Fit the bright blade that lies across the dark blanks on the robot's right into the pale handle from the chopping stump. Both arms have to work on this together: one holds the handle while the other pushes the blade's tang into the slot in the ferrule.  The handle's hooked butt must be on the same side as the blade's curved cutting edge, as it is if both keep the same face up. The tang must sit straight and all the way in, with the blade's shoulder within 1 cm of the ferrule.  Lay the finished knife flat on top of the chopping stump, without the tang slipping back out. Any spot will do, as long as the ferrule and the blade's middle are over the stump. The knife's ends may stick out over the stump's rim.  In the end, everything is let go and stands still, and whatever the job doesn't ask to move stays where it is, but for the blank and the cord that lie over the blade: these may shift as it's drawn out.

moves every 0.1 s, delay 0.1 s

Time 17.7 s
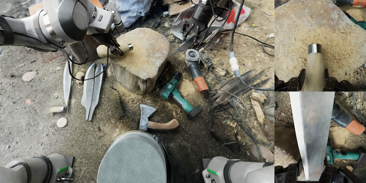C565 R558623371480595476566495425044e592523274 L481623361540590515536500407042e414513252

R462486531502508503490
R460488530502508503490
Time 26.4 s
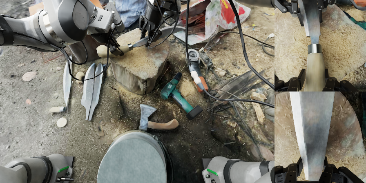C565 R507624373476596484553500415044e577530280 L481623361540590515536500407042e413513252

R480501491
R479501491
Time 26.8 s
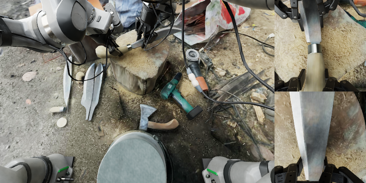C565 R504625372476596485552500415044e576530280 L479624360540590515536500407042e413513251

R475499490 L507498502
R476499490 L507498502
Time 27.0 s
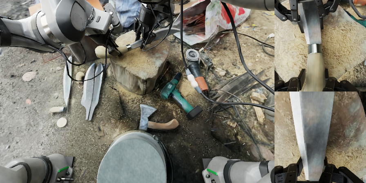C565 R502625371476596485553500415044e576530279 L478624360540591515536500407042e413513251

R475499490 L509498503
R474499489 L510498504
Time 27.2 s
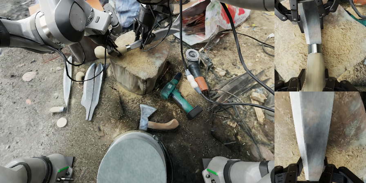C565 R502625371476596485553500415044e575530279 L478624360540591515536500407042e413513251

R474499489 L511498504
R472499488 L512497505
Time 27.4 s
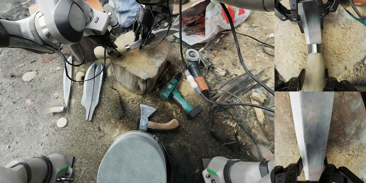C565 R501625371476596485553500415044e575530279 L477624359540591515536500407042e412513250

R470498487 L513497505
R470498488 L514496505
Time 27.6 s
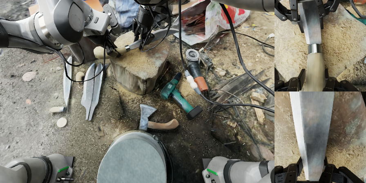C565 R501625370476596485553500415044e575530279 L477624359539591515536500407042e412513250

R471498488 L515496506
R472498488 L515496506
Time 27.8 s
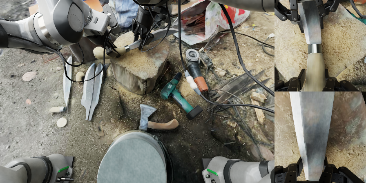C565 R501625370477596485553500415044e575530279 L477624359539591515536500407042e412513250

R472498488 L516496506
R473498488 L516496506
R473498488 L516496506
R473498488 L516496506
R473498488 L516496506
R473498489 L516496506
R483498493 L516496506
R492498497 L516496506
R499498500 L516496506
R504498502 L516496506
R508498504 L516496506
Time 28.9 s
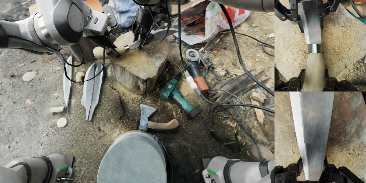C565 R501625371477596486552500415044e575530279 L477624359539591516535501406042e412513250

R507499504 L514497505
R503502502499498502490 L511501504498499500490
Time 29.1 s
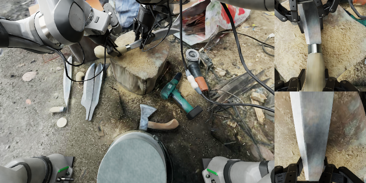C565 R503624371477596486552500415044e576530279 L479623360540590516535502406042e413513250

R499505501499498503490 L507504503497498502490
R497508500498498505490 L504507502496498503490
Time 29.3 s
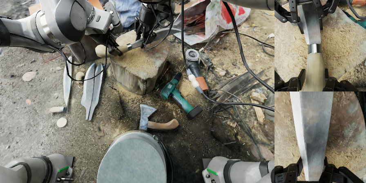C565 R504624371477596485552500415044e576530279 L480623360540590516535501406042e413513251

R495511500498498506490 L503508502496498505490
R494512500498498507490 L501508502496499507490
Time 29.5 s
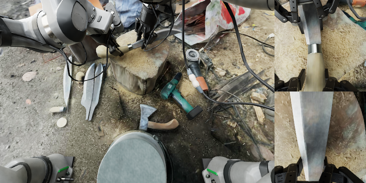C565 R504625371475596484552500415044e577530279 L481623360540591516535501406042e413513251

R493510501498499506490 L500508503496499506490
R492510502498499506490 L499508504496499506490
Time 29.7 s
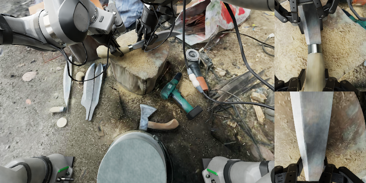C565 R505627371473595483552500415044e577530279 L481624359538592515535501406042e414513252

R491510502498498506490 L498508504496499506490
R490508502499498506490 L497507504497499505490
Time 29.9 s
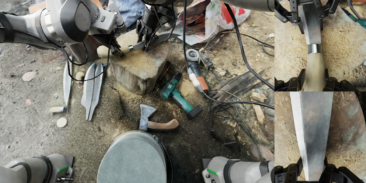C565 R505627371472594483552500414044e577530279 L481624359536592514535500406042e414513252

R490507503499498505490 L497506504497499504490
R489506503499498504490 L496506504498498504490
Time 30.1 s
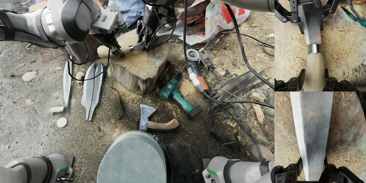C565 R505628371471594483552500415044e578530280 L481624359536592513535500406042e414513252

R489505503499498503490 L496505504498498504490
R489504503499498503490 L496505504498498504490
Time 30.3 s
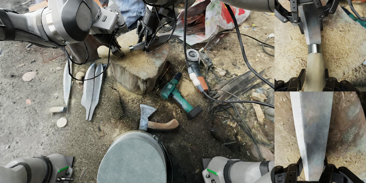C565 R505628371471594483552500414044e578530280 L482624359536592513535500406042e414513252

R489504503499498503490 L496505504498499504490
R489504503499498503490 L496505504498499503490
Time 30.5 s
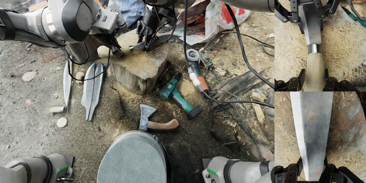C565 R505628371471594483552500414044e578530280 L482624359536593513535500406042e414513252

R489504503499498503490 L496505504498499503490
R489504503499498503490 L496505504498499503490
R489504503499498503490 L496505504498499503490
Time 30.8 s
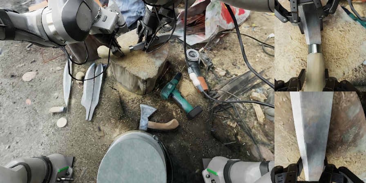C565 R505628370470594482552500415044e578530280 L481624359535593513535500406042e414513253

R489503503500499503490 L496505505498498503490
R490503503 L496504505498498503490
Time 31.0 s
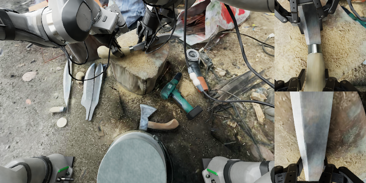C565 R505629370470594482553501415044e578530280 L481625359535593513535500406042e414513253

R490502503 L497504505499499503490
R491501503 L497503505
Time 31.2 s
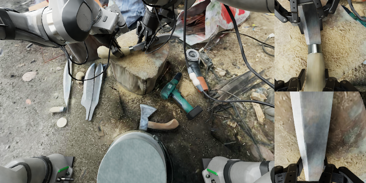C565 R505629371470594482553501415044e578530280 L481625359535593513535500406042e414514253

R491501503 L497503505
R491501502 L497503505
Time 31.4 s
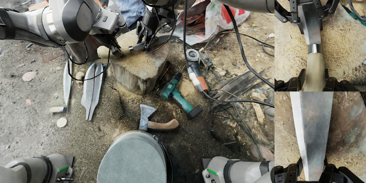C565 R505629371469594482553501415044e578530280 L481625359535593513535500406042e414514253

R491501502499499502517 L498503505499499502518
R491501502499499502517 L498503505499499502518
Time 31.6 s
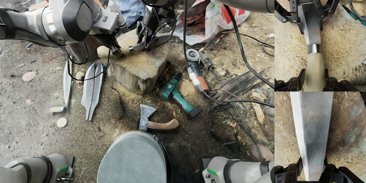C565 R505629371469594482553501415044e578530280 L481625359534593513535500406042e414514253

R491501502499499502517 L498503504499499502518
R493501503500499501512 L497504504499499502513
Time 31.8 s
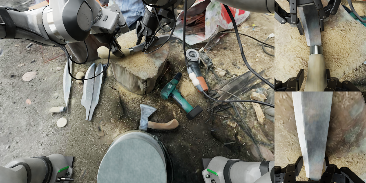C565 R503628370468593482553502415061e578530280 L482624360535593513535500406060e415514253

R499504504 L494507501
R503506505 L492509499498499502500
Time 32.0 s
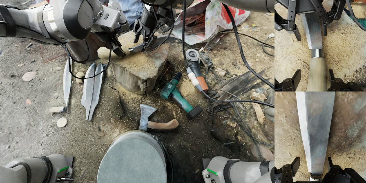C565 R502627370467593482553502415061e578530280 L483623361535593513535500406060e415514253

R503507504 L492509499498499502500
R504507504 L492509499498499502500
R504507504 L492509499498499502500
R504507504 L492509499498500502500
R504507504 L492509499498500502500
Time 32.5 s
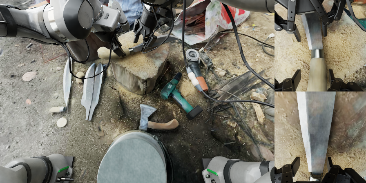C565 R502627370467593482553502415061e577530280 L483624361535593513536500407060e415514254

R506500505499500499510 L490501498498500502511
R507492507500500499510 L488492498498500502511
